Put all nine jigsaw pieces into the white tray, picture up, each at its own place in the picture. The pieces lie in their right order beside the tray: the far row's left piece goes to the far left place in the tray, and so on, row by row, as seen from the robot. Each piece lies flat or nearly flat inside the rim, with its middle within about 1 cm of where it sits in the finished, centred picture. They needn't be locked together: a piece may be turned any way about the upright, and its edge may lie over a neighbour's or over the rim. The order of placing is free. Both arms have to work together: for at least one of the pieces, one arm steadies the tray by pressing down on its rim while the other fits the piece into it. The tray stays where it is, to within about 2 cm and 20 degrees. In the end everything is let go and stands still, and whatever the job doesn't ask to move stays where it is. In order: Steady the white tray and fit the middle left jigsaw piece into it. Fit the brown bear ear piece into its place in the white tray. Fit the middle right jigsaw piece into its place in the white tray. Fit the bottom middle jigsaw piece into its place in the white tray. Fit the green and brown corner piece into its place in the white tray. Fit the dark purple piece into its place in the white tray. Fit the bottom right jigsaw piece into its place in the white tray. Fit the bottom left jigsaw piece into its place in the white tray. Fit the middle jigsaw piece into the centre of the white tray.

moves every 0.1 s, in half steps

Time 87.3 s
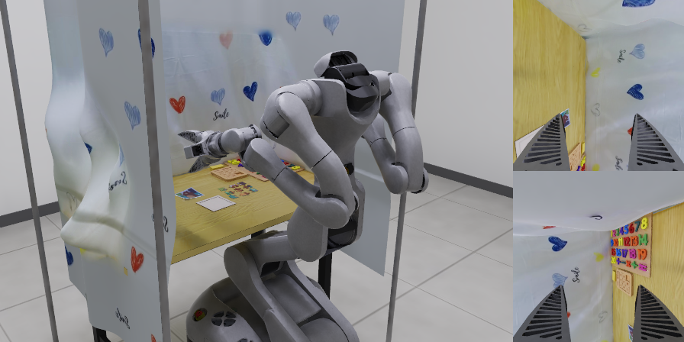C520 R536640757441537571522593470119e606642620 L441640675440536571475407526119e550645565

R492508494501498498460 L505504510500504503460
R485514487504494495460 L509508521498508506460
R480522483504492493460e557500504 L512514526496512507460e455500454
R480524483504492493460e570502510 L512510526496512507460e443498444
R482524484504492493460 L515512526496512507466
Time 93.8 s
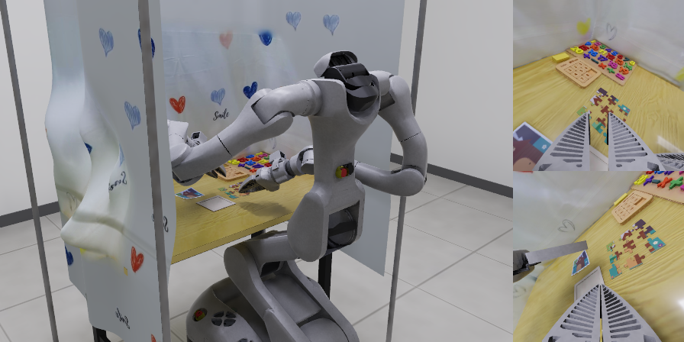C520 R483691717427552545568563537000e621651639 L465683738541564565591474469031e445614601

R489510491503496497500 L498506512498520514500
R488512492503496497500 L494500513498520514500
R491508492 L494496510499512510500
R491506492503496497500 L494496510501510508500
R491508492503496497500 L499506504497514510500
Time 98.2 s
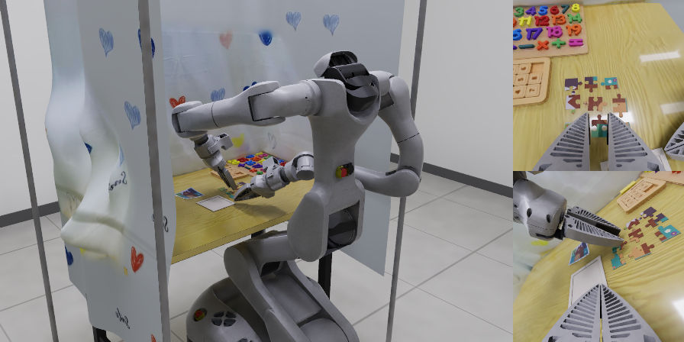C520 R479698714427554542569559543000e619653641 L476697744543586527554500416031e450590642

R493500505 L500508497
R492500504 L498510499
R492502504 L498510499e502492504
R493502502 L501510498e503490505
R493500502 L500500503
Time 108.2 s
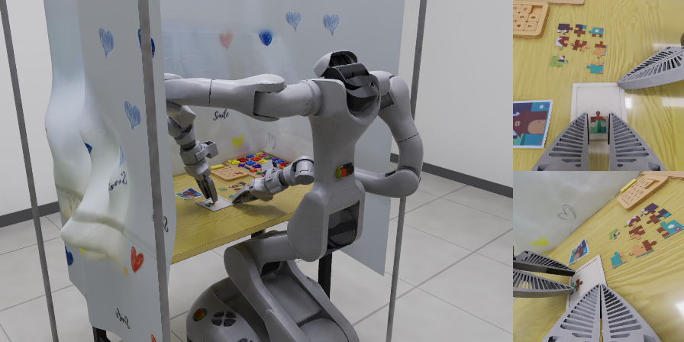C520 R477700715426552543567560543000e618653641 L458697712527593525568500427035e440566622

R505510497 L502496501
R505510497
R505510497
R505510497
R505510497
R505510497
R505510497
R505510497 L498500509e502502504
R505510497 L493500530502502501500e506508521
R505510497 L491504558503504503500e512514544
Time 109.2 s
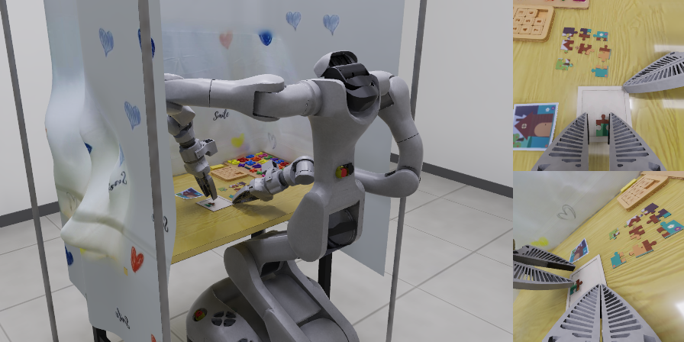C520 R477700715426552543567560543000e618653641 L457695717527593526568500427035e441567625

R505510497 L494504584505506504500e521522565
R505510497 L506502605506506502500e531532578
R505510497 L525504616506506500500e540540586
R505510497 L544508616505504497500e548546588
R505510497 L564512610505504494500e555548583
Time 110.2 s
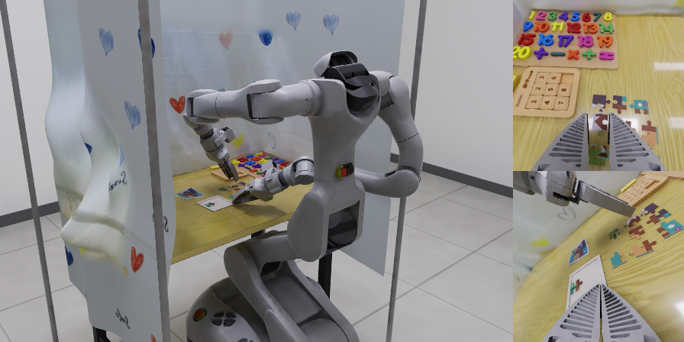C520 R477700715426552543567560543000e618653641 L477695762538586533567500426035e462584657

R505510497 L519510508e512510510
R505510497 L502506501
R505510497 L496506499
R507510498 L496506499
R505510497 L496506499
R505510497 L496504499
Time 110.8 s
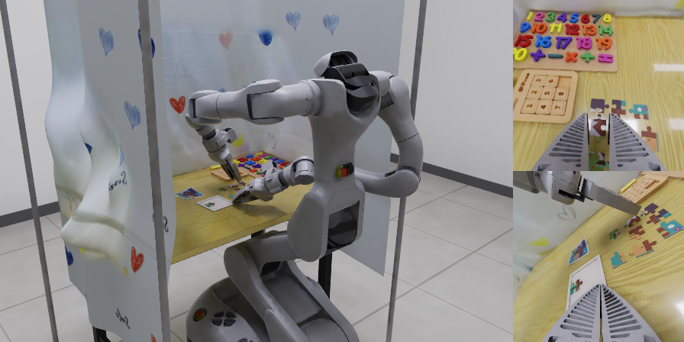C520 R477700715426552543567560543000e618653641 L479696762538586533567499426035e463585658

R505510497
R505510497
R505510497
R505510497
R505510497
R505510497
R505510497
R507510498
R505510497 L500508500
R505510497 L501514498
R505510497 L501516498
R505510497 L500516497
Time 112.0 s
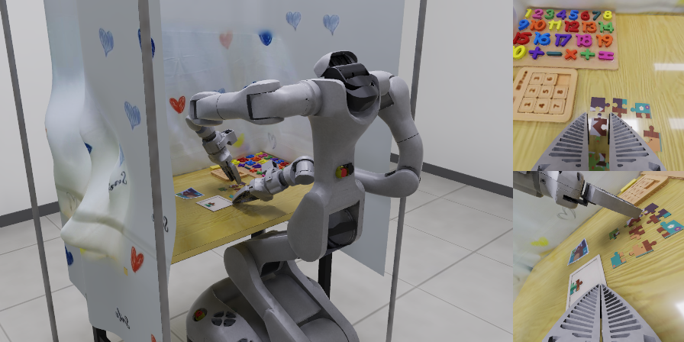C520 R477700715426552543567560543000e618653641 L478698762538586533567500426035e464586658

R505510497 L500512497
R505510497 L500510500
R505510497 L500508500
R505510497 L500508497
R505510497 L498508496
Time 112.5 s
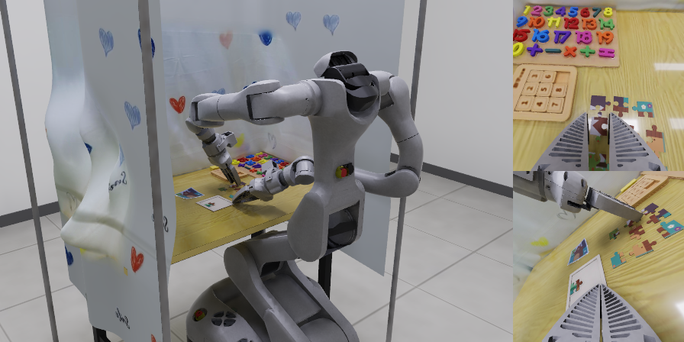C520 R477700715426552543567560543000e618653641 L478700762537586534567500426035e464587658

R505510497 L497508495
R507510498 L498504496500500500495
R505510497 L498502496500500500495
R505510497 L497502497500500500494
R507510498 L497502497498500499494
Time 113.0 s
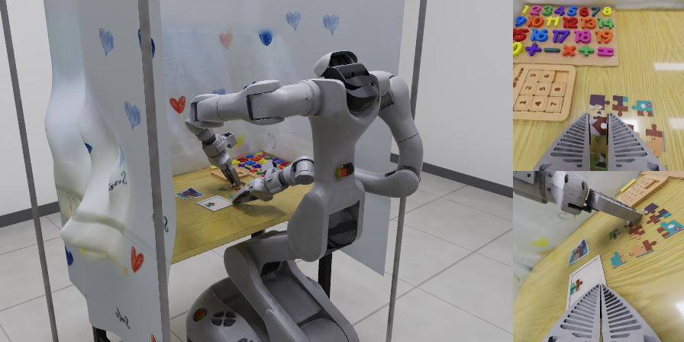C520 R477700715426552543567560543000e618653641 L478701762538586533567500426028e464587658

R505510497 L497502497498498499494
R505510497 L498502499500500500494
R505510497 L498502499500500500494
R505510497 L498502499500500500494
R505510497 L498502499500500500495
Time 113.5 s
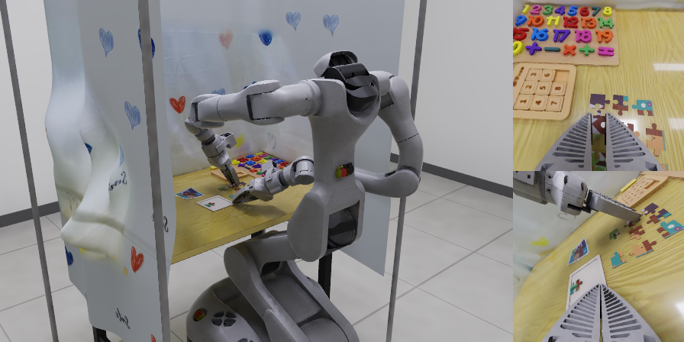C520 R477700715426552543567560543000e618653641 L478701762538586533567499426023e464587658

R505510497 L498502499500500500495
R505510497 L498490499500500500507
R505510497 L498478499
R505510497 L497468500
R505510497 L499472502
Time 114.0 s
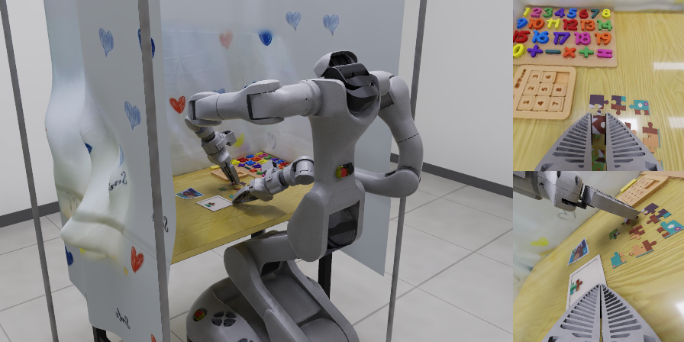C520 R477700715426552543567560543000e618653641 L478698761538587533566500425023e463586657

R507510498 L500484503
R505510497 L500492503
R505510497 L500494503
R505510497 L502494504
R505510497 L503494503
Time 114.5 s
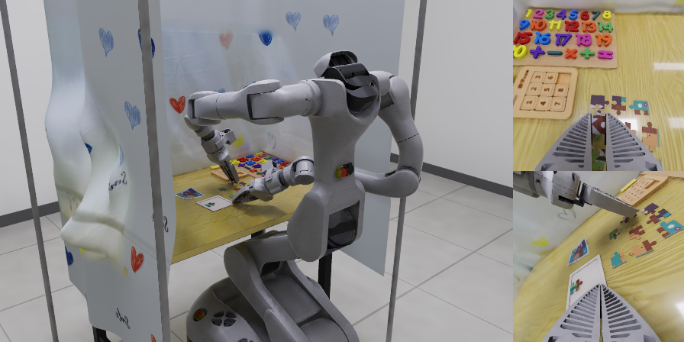C520 R477700715426552543567560543000e618653641 L478697761538587533567500425023e462585657

R505510497 L503494503
R505510497
R505510497
R505510497
R505510497
R505510497
R505510497
R505510497
R505510497 L493498496500500503500e495492496
R505510497 L473492485502502507500e482478487
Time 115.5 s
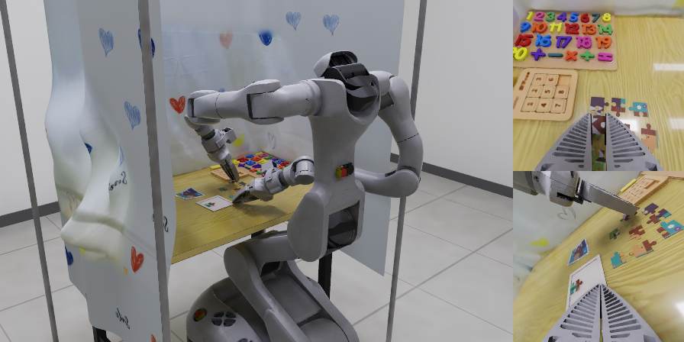C520 R477700715426552543567560543000e618653641 L477696761537587533567500425023e461583656

R505510497 L445490466502504513500e466458472
R505510497 L427486444503504515500e454442456
R505510497 L422486418501500511500e447430439
R505510497 L426490395499494504500e446426428
R505510497 L436492383498488499500e452430420
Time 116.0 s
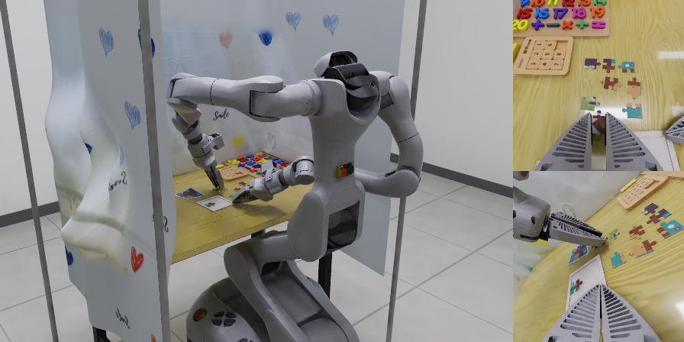C520 R477700715426552543567560543000e618653641 L462697739530590532568503426023e451570644

R505510497 L458490389498484496500e459438421
R505510497 L478490411498486493500e472454434
R505510497 L491490445500490494500e484472457
R505510497 L496492481e493486481
R507510498 L500496497
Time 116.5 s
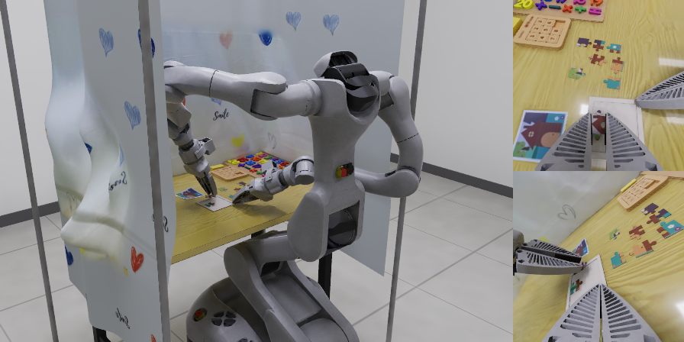C520 R477700715426552543567560543000e618653641 L457696723531589533574499433023e445561632

R505510497
R505510497
R507510498
R505510497
R505510497
R505510497
R505510497
R505510497
R505510497
R507510498
R507510498
R505510497
R505510497 L500506500500502500490
R505510497 L500514500
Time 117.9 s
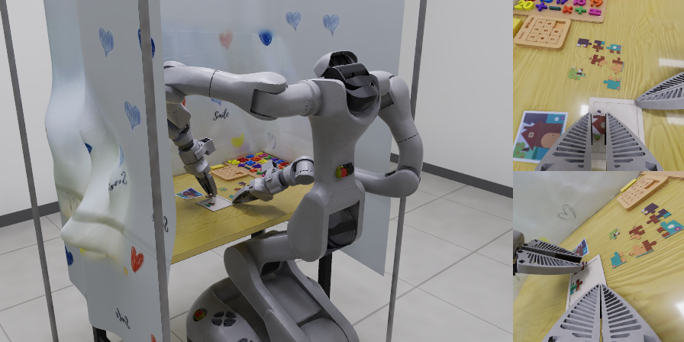C520 R477700715426552543567560543000e618653641 L457696723531589534574500433023e445561632

R505510497 L500518497
R505510497 L500518494
R505510497 L497514497
R505510497 L498510499500502500514
R505510497 L498506499500502500509
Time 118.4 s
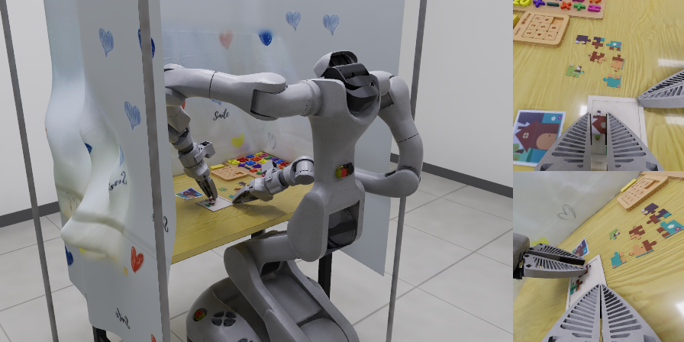C520 R477700715426552543567560543000e618653641 L458699723532589533574499432028e445563633

R505510497 L498502499499502502505
R505510497
R504498498 L497494497
R500488500 L496486499
R496478502 L498482499
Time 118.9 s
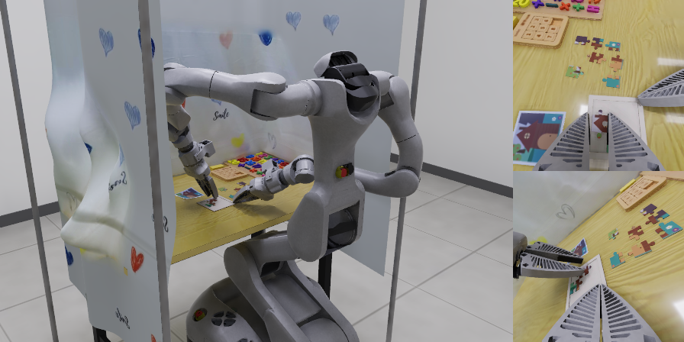C520 R478699714427554543569559543000e618653641 L458697723532589533573499432031e445562633

R493474502 L498486499
R495482503 L498492499
R496492502
R499496502
hold
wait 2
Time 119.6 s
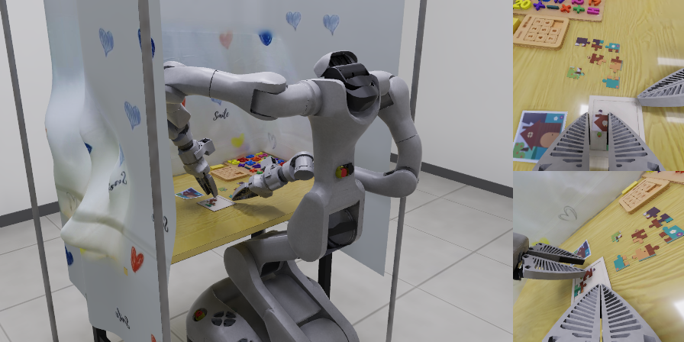C520 R477697715427553543568559543000e617653641 L457696722531589533573499432031e445561632

hold
R502488510496504505500e497498495
R513462534488514511500e492496485
R529430561480526520500e485492474
R553402589474538528500e481488463
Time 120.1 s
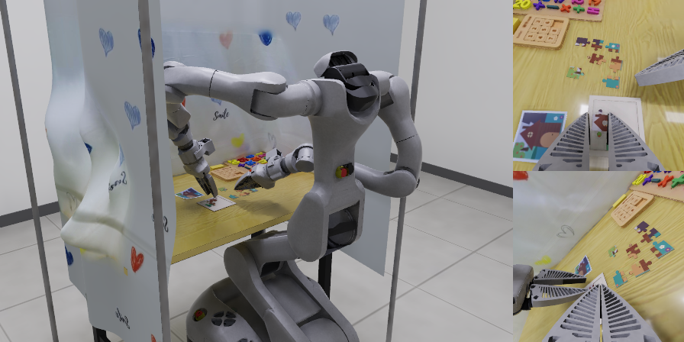C520 R481686724427550547566570528000e615652638 L457696722531589533573499432031e445561632

R581386608467544535500e476482454
R609378613465548538500e473478451
R632380604468548538500e473474448
R648382591473546538500e474472447
R652394571477542533500e476470451
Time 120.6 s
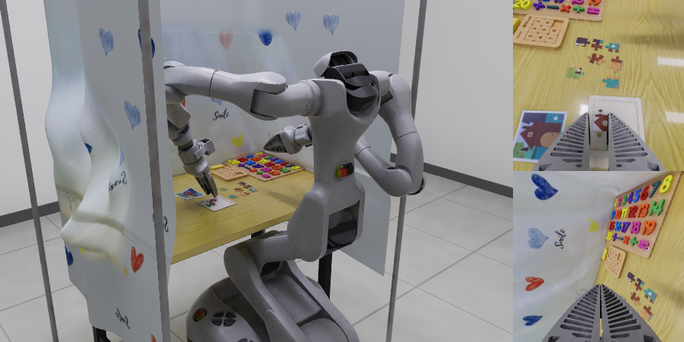C520 R512655751434541563540590484000e609647627 L457696722531589533573499432031e445561632

R642408549482536527500e479472456
R620424531488528521500e483474465
R592444515491520516500e489480473
R554468507495512509500e493484481
R526492504497506503500e498492490
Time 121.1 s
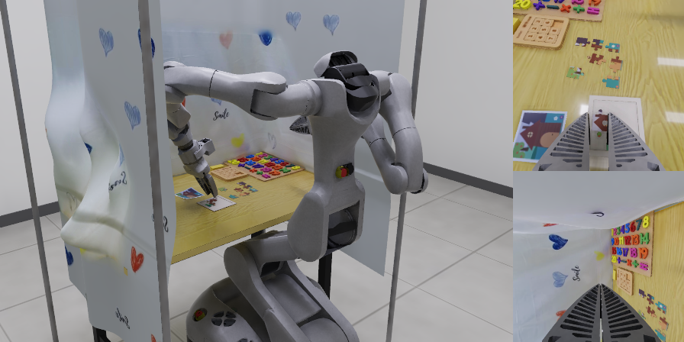C520 R535639757440537571523593471000e605643621 L457696722531589533573499432031e445561632

R510502501
R504504501
R504502501
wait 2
L504500514502504501500e504506508
L517500548502512504500e513518534
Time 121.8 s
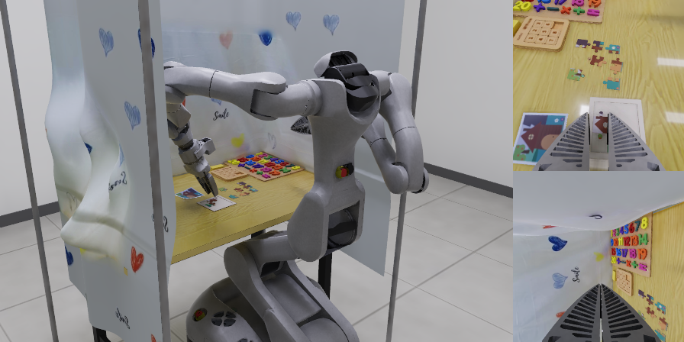C520 R535640757440537571522593470000e605642620 L458695725532589533572500430031e446563635

L540504589504520508500e530536567
L573510615502524507500e547554587
L607514622502524501500e559570594
L633518610501518496500e567578588
L639522584498512490500e567574572
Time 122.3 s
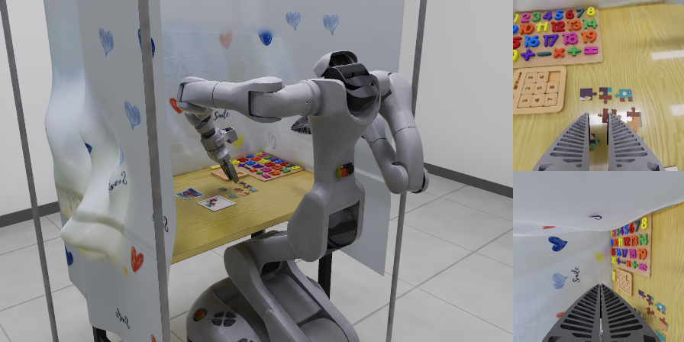C520 R536640757441537571522593470000e605642620 L480693755536588531559504419031e457575653

L622522554498506487500e560562553
L580522526496502492500e539542531
L533514507e520522514
L508510499
L498506499
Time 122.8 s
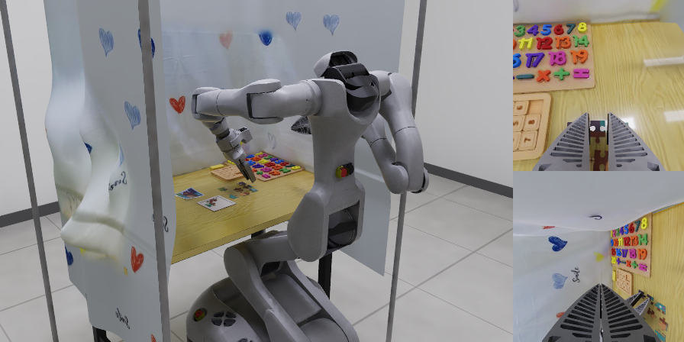C520 R536640757441537571522593470000e605642620 L494695760541586529558500418031e465582659

L497504500
L497504500
hold
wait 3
L500506500500500500505
L500514500500500500505
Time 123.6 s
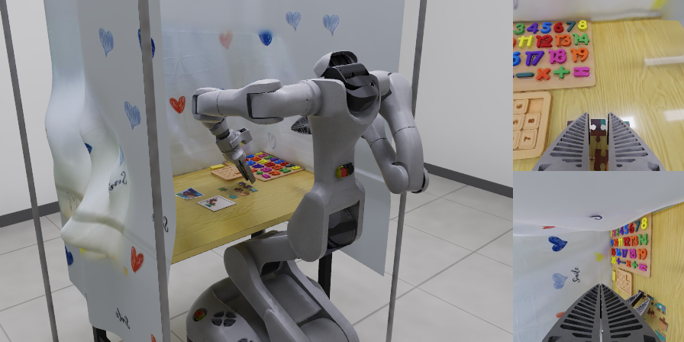C520 R536640757441537571522593470000e605642620 L494697760541587529558500418033e465583659

L503516500
L503514500
L502512501
L500510500
L500510500
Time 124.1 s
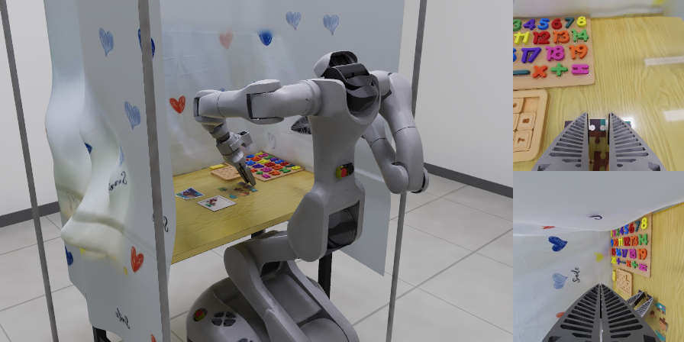C520 R536640757441537571522593470000e605642620 L494700760541587528558500418034e466585660

L498508499
L497506497
L497506497
L496506499501500498495
L496502499500500500495
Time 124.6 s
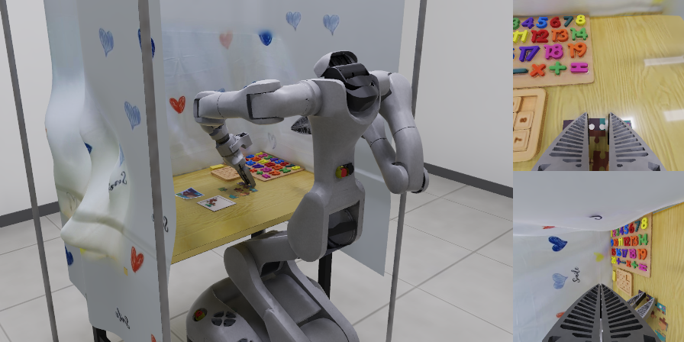C520 R536640757441537571522593470000e605642620 L494701760542586528557499418032e466586660

L496502499500500500494
L497502500500500500494
L497502500500500500494
L498502499500500500494
L500502500500500500494
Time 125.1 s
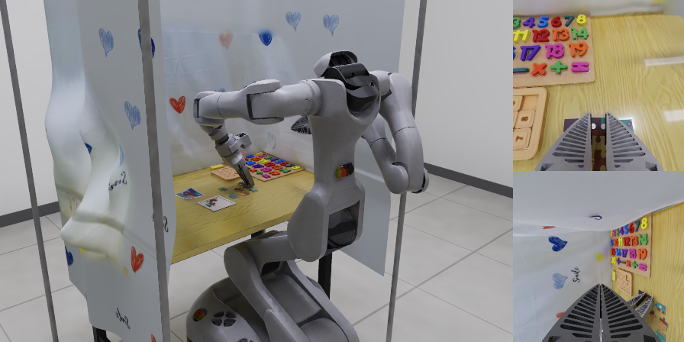C520 R536640757441537571522593470000e605642620 L494701760542586529558499418023e466586660

L500502500500500500494
L500502500500500500495
L500502500500500500507
L500490500
L500478500
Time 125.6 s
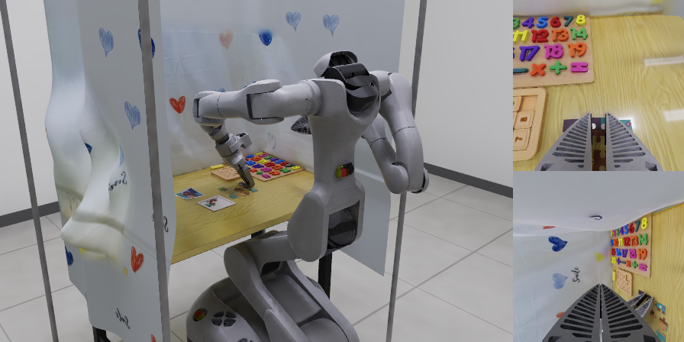C520 R536640757441537571522593470000e605642620 L494700760541587528557499418023e466585660

L497468500
L497472503
L500482506
L505488504
L505492504
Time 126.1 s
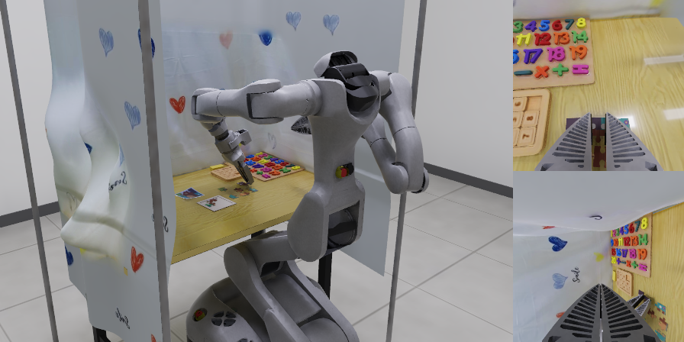C520 R536640757441537571522593470000e605642620 L493697759541587528557500418023e464583659

L505492504
L505492504
L505492504
L502494501
L502496501
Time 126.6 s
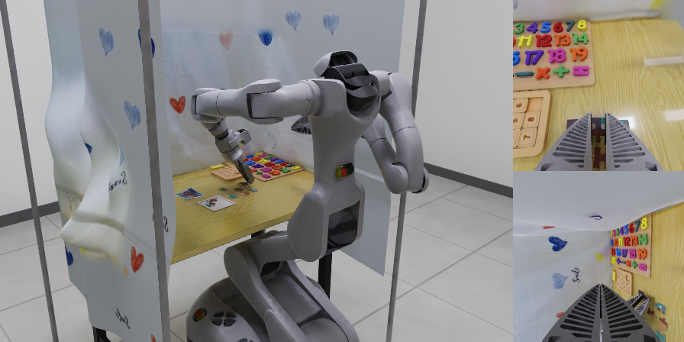C520 R536640757441537571522593470000e605642620 L493696760541586528557499418023e464582659

hold
L493498496500500503500e497494497
L475496486502502507500e485478490
L449496465504504511500e470458477
L430492443504502511500e457438461
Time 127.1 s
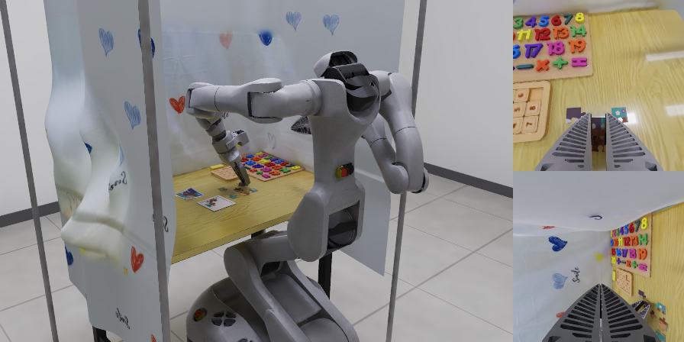C520 R536640757441537571522593470000e605642620 L487697754538588528556502417023e460577655

L418490420502496510500e450426447
L415488402499490504500e451422435
L427486391497486500500e454426430
L445486398498482496500e463436429
L468486418500482494500e472450440
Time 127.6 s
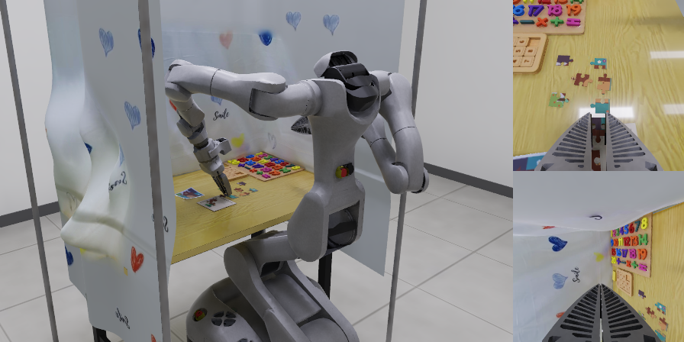C520 R536640757441537571522593470000e605642620 L471698727533590529566500425023e450561641

L482486450501486496500e484468460
L494490485e494486482
L498494499
hold
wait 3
L500506500500500500490
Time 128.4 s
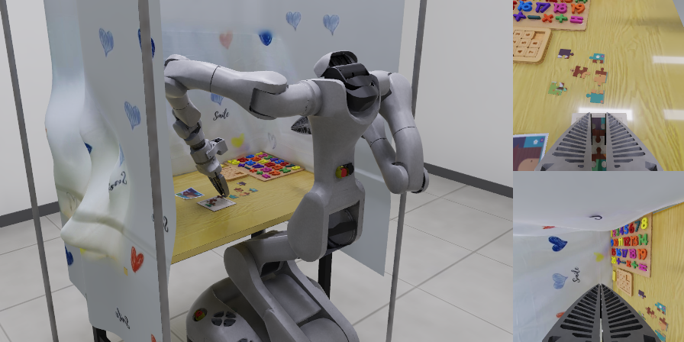C520 R536640757441537571522593470000e605642620 L469696723533589531569500428023e448558636

L500512500
L501514498
L501514498
L500514497
L500514497
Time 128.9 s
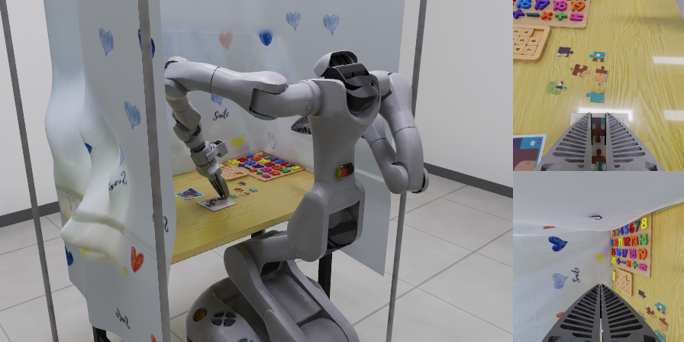C520 R536640757441537571522593470000e605642620 L469698723533589532569500428022e448559637

L500510497500500500514
L498506499500500500509
L497504497499500502505
L497502497
L498490496499502502504
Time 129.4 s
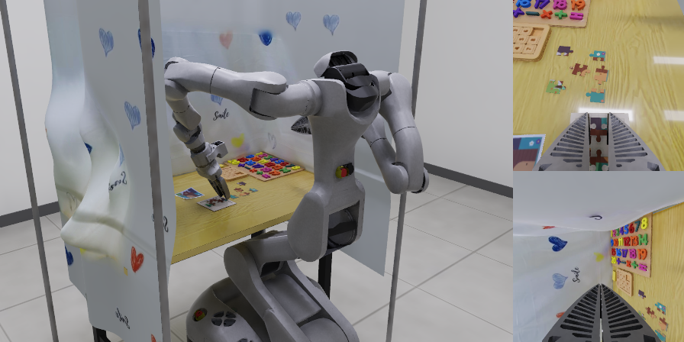C520 R536640757441537571522593470000e605642620 L469698723533589532569500428031e448560637

L500478497
L497484497
L497496497
hold
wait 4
L522502521501506498500e507510516
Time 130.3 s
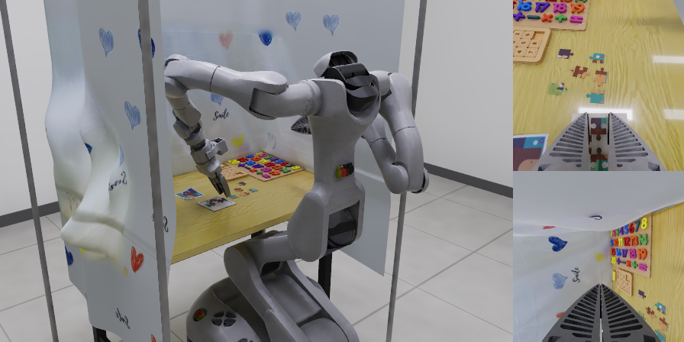C520 R536640757441537571522593470000e605642620 L470696724533589531568500427033e449559638

L575502569503522497500e526534556
L629500604505534494500e547556584
L623510578504528493500e543554570
L563516527501514496500e523530535
L517510504
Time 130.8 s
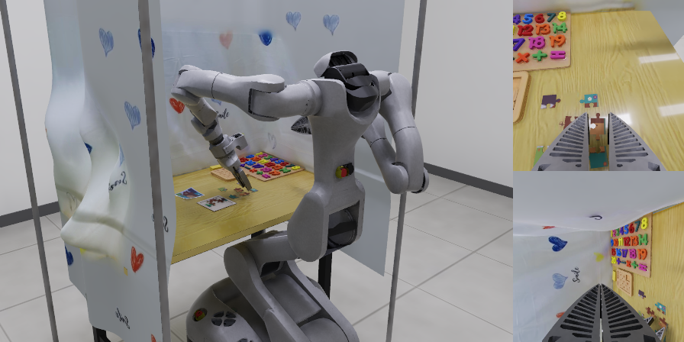C520 R536640757441537571522593470000e605642620 L490696740542586527554499416033e455567650

hold
hold
hold
L503508500
L500514500
L499516502
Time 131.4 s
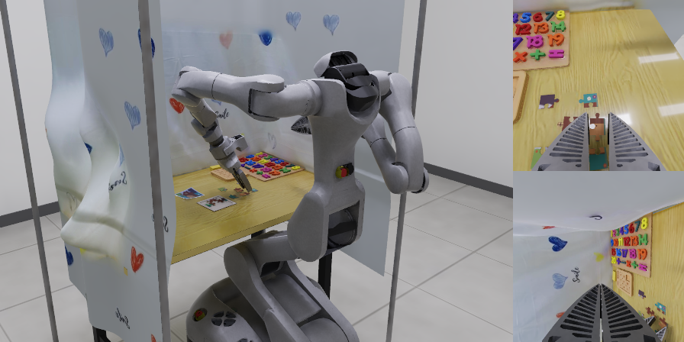C520 R536640757441537571522593470000e605642620 L491697740543586527554499416033e456568650

L499514502
L500514500
L499512502
L499510502
L497508500
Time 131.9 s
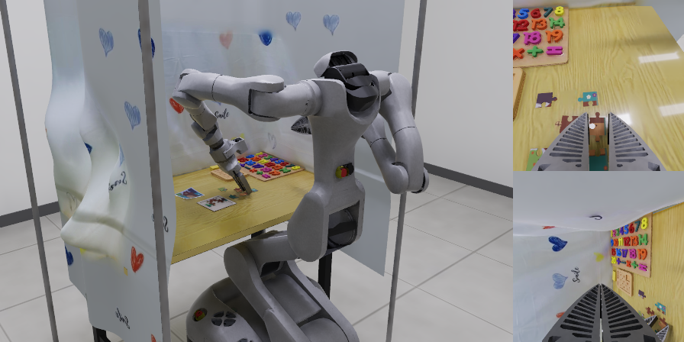C520 R536640757441537571522593470000e605642620 L491700740543586527554499416033e456570651

L496506499
L494506498
L494504500500500500495
L494502500500500500495
L496502499500500503494
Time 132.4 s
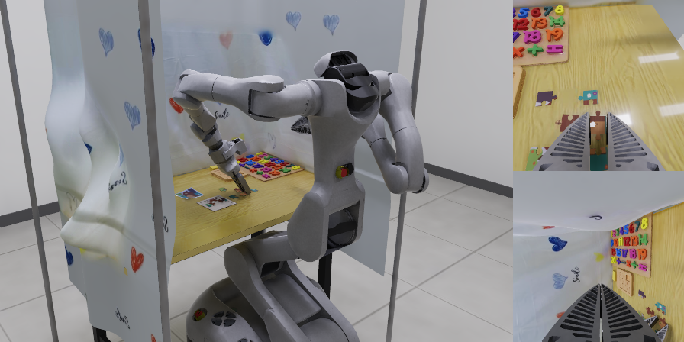C520 R536640757441537571522593470000e605642620 L490701739543586527554499416028e456570651

L498502499499500502494
L498502499500500500494
L497502500500500500494
L498502499500500500494
L498502499500500500495
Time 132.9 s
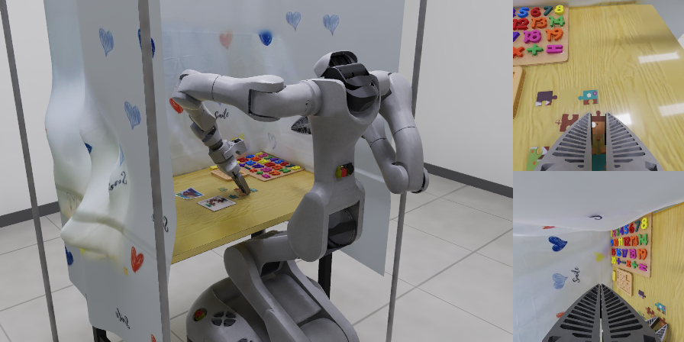C520 R536640757441537571522593470000e605642620 L490701739543586527554499416023e456570651

L498502499500500500495
L498490499500500500507
L498478499
L499468502
L499470504
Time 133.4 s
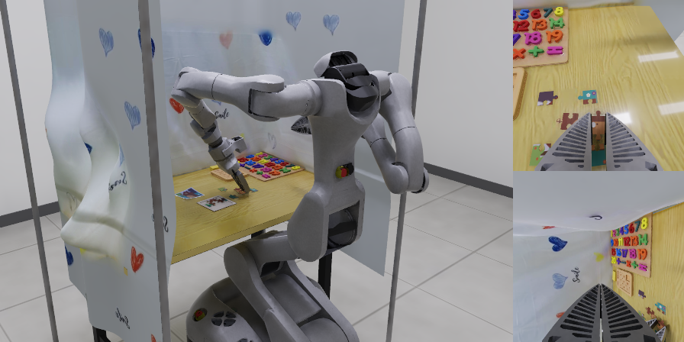C520 R536640757441537571522593470000e605642620 L489698739542587526553499415023e455568650

L503480505
L503490505
L503492505
L503492505
L503492505
L503492505
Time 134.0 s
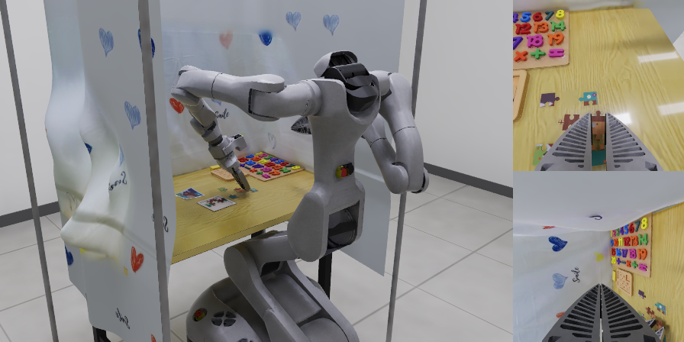C520 R536640757441537571522593470000e605642620 L490696739543586526554499416023e455567650

L500496503
hold
hold
L483500486500498503500e493488489
L439502445498490509500e479464463
L399504399497482510500e463442432
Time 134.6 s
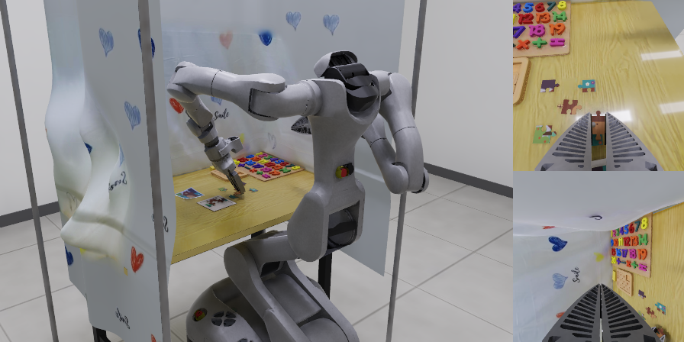C520 R536640757441537571522593470000e605642620 L482698731538588527558500418023e453563645

L395492377498476506500e457434411
L424480389500476500500e464440409
L462478431501484498500e477460434
L488484477503494500500e492482469
L497494495
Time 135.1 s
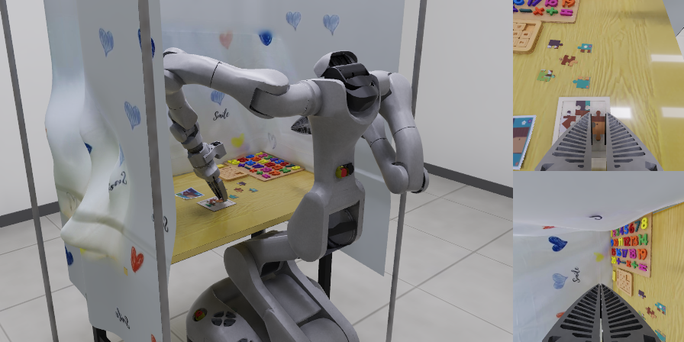C520 R536640757441537571522593470000e605642620 L468695711533589531568500427023e446553630

hold
hold
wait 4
L502512501500500500490
L503520500
L504524498
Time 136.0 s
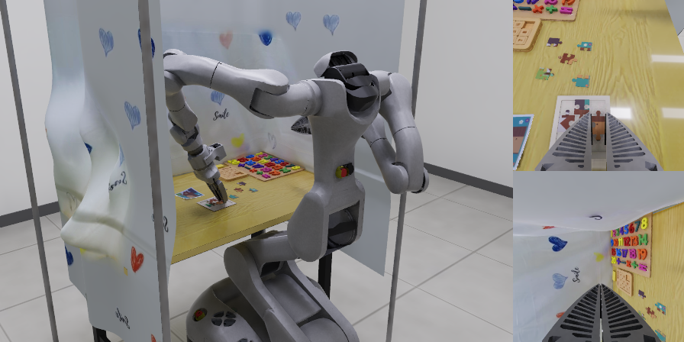C520 R536640757441537571522593470000e605642620 L469698711533589531569500427022e446554630

L503516500
L502508501500500500514
L500502503500500500509
L500500503500500500505
hold
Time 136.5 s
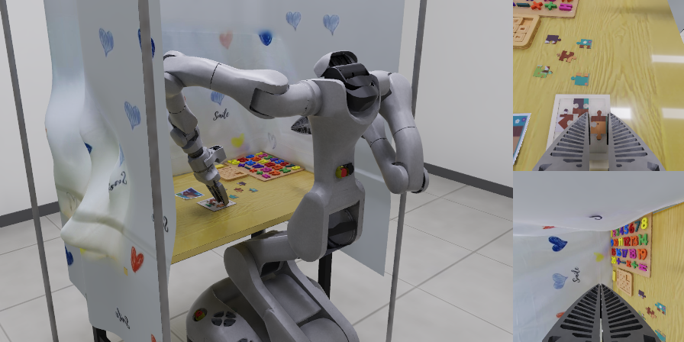C520 R536640757441537571522593470000e605642620 L469699711533589531569500428031e446555631

L502486501500502500506
L500476500500500500506
L499468502
L498468499
L498470499
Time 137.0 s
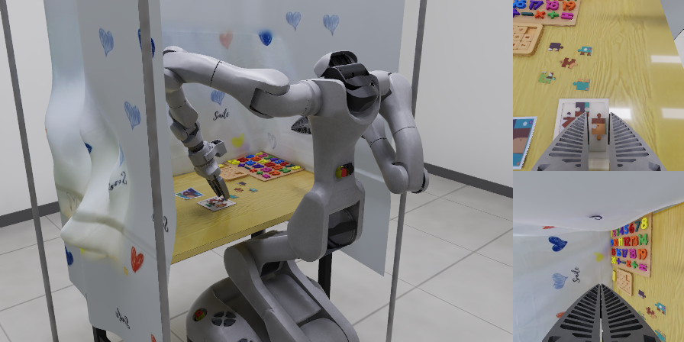C520 R536640757441537571522593470000e605642620 L469693711534589531569500427035e447551629

L498470499
L497482497
L497494497
L498500496
L498502496
L498502496
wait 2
L497502500500504503500e502498504
